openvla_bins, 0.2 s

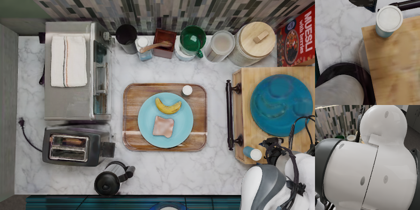R 361 174 809, 1 5 100, 15 -99 5, 61. Camera 1088, -1 -5 -100

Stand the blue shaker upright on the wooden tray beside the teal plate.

131 131 126 128 128 128 178
